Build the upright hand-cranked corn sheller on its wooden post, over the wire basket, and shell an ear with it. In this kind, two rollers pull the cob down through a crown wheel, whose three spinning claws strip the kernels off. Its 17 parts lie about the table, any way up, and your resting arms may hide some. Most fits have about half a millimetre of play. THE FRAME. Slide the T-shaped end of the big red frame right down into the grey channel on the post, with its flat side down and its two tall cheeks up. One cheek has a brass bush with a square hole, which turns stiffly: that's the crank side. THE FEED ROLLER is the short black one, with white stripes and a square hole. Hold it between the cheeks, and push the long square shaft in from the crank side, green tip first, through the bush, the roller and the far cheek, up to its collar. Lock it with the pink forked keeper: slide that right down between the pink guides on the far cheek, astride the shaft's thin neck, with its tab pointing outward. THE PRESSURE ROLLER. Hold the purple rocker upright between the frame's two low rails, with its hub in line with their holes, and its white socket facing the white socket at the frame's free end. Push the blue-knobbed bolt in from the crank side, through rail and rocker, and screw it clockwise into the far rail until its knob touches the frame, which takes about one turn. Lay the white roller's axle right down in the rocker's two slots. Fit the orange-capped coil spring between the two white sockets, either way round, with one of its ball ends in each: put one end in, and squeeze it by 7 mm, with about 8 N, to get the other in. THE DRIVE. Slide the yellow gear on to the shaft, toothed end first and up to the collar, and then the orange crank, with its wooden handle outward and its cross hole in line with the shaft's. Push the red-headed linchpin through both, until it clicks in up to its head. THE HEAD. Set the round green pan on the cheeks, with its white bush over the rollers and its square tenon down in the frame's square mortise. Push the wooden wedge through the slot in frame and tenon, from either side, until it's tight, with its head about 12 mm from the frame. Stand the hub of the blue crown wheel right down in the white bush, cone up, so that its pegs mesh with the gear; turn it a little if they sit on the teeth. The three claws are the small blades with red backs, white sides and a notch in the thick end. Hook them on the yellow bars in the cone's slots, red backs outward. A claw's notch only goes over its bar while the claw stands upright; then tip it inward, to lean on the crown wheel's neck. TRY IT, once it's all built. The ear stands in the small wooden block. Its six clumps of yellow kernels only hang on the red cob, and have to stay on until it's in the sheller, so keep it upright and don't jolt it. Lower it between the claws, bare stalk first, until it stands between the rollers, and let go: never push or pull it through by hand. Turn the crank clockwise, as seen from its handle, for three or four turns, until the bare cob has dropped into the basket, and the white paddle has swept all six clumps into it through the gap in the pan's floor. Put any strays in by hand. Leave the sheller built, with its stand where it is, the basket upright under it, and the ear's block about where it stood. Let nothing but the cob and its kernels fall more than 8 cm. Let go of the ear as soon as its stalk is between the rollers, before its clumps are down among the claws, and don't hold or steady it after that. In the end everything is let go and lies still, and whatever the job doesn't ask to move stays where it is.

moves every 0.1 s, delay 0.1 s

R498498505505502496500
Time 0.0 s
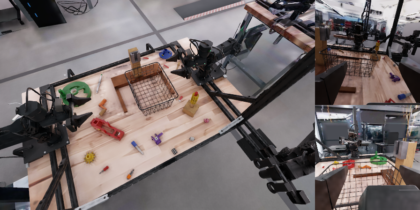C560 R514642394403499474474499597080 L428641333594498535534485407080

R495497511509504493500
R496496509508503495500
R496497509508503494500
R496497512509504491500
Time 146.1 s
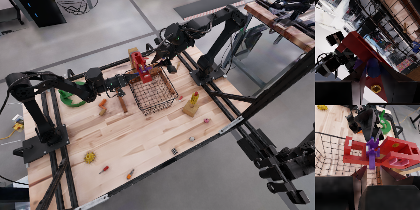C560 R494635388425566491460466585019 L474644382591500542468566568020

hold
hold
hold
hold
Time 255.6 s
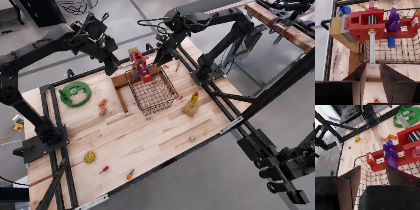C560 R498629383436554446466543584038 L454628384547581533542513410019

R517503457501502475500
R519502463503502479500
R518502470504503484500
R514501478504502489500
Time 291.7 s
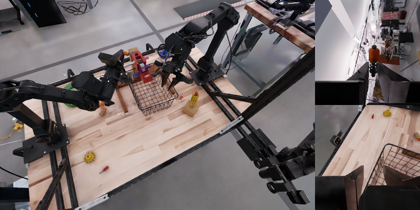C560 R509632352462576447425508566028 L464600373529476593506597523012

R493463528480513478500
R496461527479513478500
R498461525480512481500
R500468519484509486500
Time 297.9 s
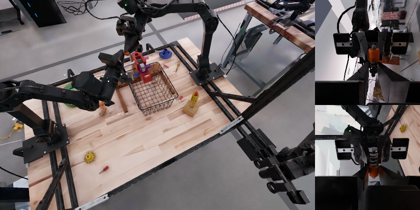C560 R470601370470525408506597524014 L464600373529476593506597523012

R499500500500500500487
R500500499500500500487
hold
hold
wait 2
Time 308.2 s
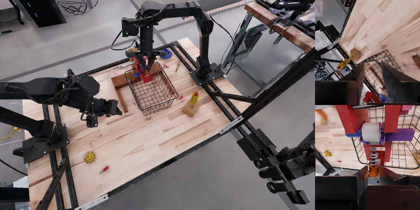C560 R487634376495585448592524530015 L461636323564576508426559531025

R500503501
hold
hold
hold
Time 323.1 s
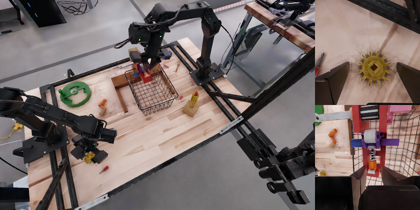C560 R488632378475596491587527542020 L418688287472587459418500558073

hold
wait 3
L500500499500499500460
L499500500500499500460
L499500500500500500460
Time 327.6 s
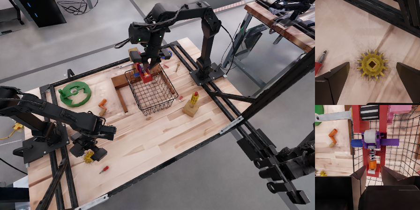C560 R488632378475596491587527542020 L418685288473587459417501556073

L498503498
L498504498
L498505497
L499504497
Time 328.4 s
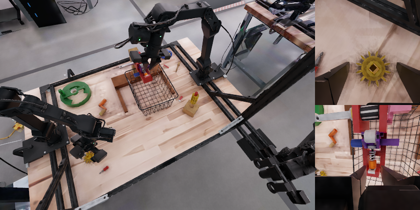C560 R488632378475596491587527542020 L417688287473587458417501556073

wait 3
L500500500500500500460
L501500499500500500460
L500500500500500500460
L500500500500500500460
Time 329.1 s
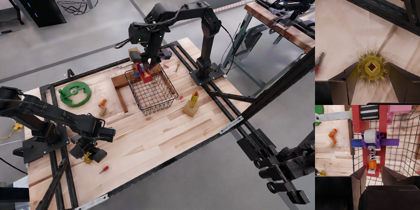C560 R488632378475596491587527542020 L417688287473587458417502555040

L499501501500500500463
L499501500500500500463
L499500500501500500463
hold
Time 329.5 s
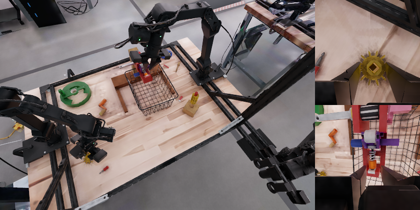C560 R488632378475596491587527542020 L417688287474586457417502555038

hold
hold
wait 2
L500500500500500500537
L500500500500500500537
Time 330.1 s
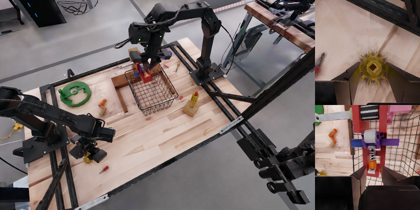C560 R488632378475596491587527542020 L417688287474587458417502555038

L500500500500500500533
L501500500500500500513
hold
hold
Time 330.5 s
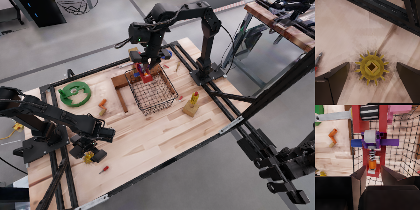C560 R488632378475596491587527542020 L417688287473587458417501555073

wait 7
L503493503
L506486506500501501500
L508482508
L508482508500502500500
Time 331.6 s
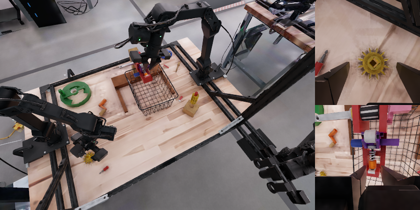C560 R488632378475596491587527542020 L419685288473587458417501556073

L504489505
L501496502
hold
hold
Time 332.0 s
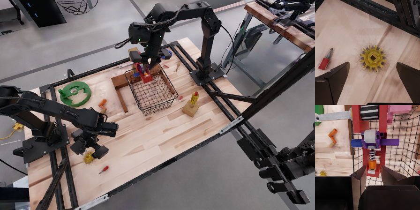C560 R488632378475596491587527542020 L420681290472587459418501557073

hold
hold
L498505497
L495510495500499499500
L494509495
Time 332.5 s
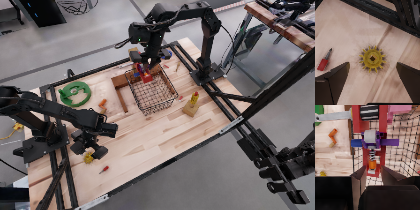C560 R488632378475596491587527542020 L420682290472587459418500557073

L496508495499498499500
L497506496
L498506497
L499504498
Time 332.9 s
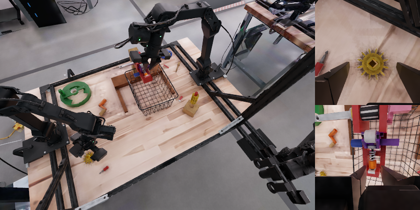C560 R488632378475596491587527542020 L418686288474587458417502556073

L498504498
L498504498
L498504497
L498505498
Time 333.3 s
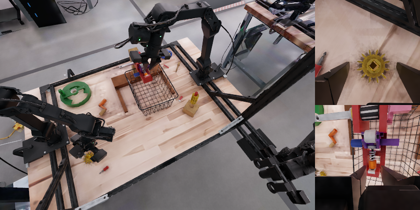C560 R488632378475596491587527542020 L418687287474587458417503556073

L499504498
hold
hold
hold
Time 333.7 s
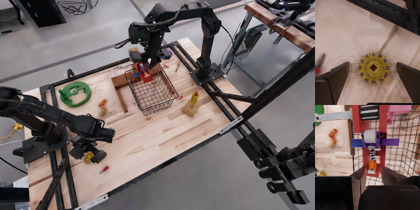C560 R488632378475596491587527542020 L417688287474587458417502556073

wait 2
L500500500500500500460
L500500501500500500460
L500500500500500500460
L499500500500500500460
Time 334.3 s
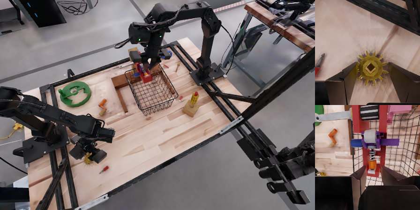C560 R488632378475596491587527542020 L417688286474587458417502556046

L499500500500500500460
L499500500500500500460
hold
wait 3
L501500500500500500529
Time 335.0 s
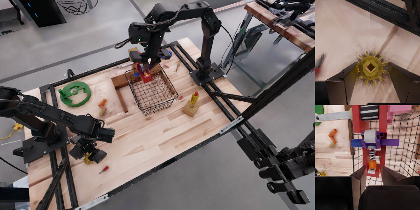C560 R488632378475596491587527542020 L417688286474587458417502556046

L501500500500500500529
L501500500500500500525
L500500500500500500507
hold
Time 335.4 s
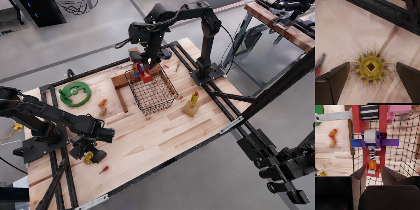C560 R488632378475596491587527542020 L417688286474587458417503556073

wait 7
L502493504
L504486508
L505482510500500501500
L506482510
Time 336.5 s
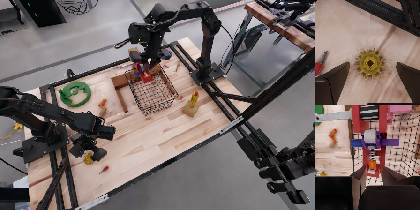C560 R488632378475596491587527542020 L418685288474587458417502555073

L503489506
L501497502
hold
hold
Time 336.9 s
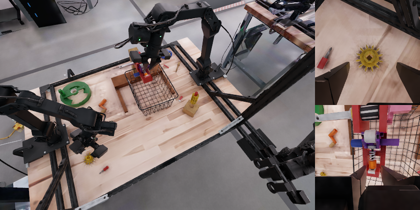C560 R488632378475596491587527542020 L419681291474587458417502555073

hold
hold
hold
L499495499503507497465
L498491498506513493465
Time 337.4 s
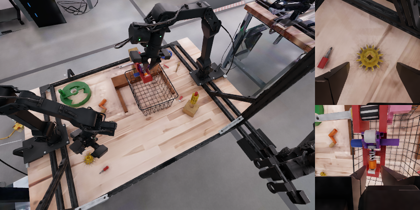C560 R488632378475596491587527542020 L419681290474587458417502556068

L498489497507517491476
L498489497506517491494
L499489497506517490500
L499490497507518490500
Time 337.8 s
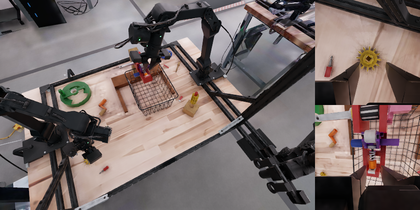C560 R488632378475596491587527542020 L418677289476593472432504573039

L499493498507517491500
L499496497506517491500
L500498497506517490500
L500500497506517490500
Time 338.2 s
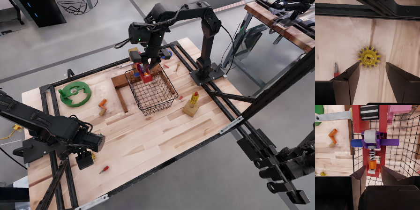C560 R488632378475596491587527542020 L418674288483597486452504587039

L502502497506517490500
L502503496506517490500
L501504497504513493500
L501505498502507496500
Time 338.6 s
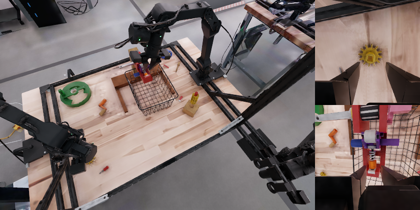C560 R488632378475596491587527542020 L418675287494600496474502596039

L501505499501504498500
L501505499501504498500
L501505499501503497500
L500505499501503497500
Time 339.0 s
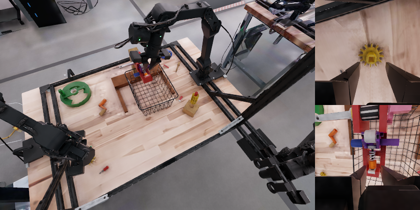C560 R488632378475596491587527542020 L418677286497600498480501598039

L501503499501503498500
hold
hold
hold
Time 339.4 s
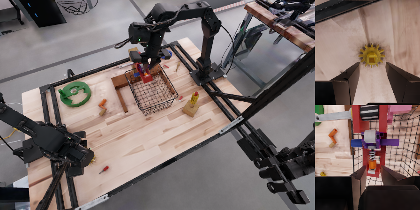C560 R488632378475596491587527542020 L419678286499600499483500599039

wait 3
L501508499
L501524499
L500528500
L500516500
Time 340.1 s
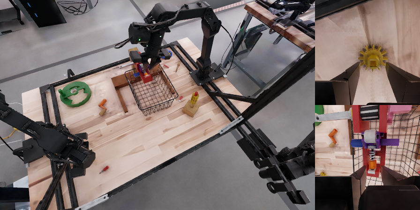C560 R488632378475596491587527542020 L419684286500600499483501599039

L501504500
hold
hold
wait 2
L499500500500500500461
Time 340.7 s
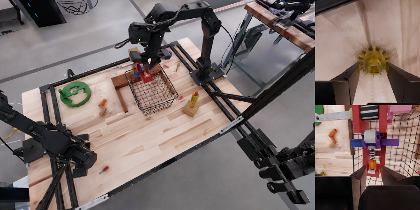C560 R488632378475596491587527542020 L419686286500600499483501599039

L499500500500500500461
L500500500500500500475
L500500500500500500481
L500499500499500500481
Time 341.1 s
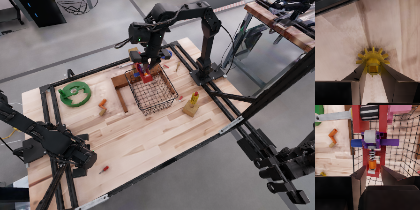C560 R488632378475596491587527542020 L419686286500600499483501599020

L500499500499500500481
hold
hold
hold
hold
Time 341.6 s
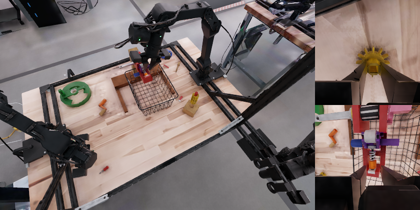C560 R488632378475596491587527542020 L419686286500600499483501599020

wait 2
L501486500500498499490
L502472500499497499490
L506477503497490497490
L510489505494484495490
L512497506493481495490
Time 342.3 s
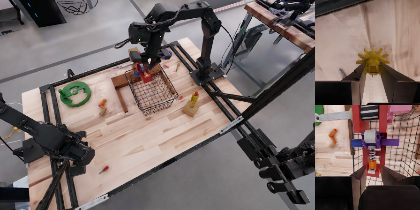C560 R488632378475596491587527542020 L420679287503600496475504597020

L511498507493481496490
L511498507493481496490
L511498508493481495490
L512497509493481495490
